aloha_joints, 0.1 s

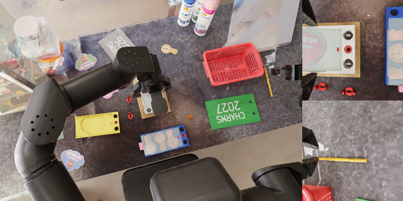R joints 23 -74 -38 -99 72 -75 32, 389 -541 52, 40 -6 -91, 15 99 0, 19. L joints -110 17 -117 -90 6 -21 -66, 422 -12 50, 0 0 -100, 1 100 0, 88. Camera 166 54 931, 25 -6 -97, -25 -97 0
[-1.918, 0.299, -2.041, -1.577, 0.106, -0.370, -1.160, 0.93, 0.400, -1.298, -0.670, -1.722, 1.259, -1.313, 0.553, 0.20]

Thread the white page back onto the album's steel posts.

[-1.885, 0.309, -2.009, -1.575, 0.082, -0.365, -1.185, 0.74, 0.400, -1.298, -0.670, -1.722, 1.259, -1.313, 0.553, 0.19]
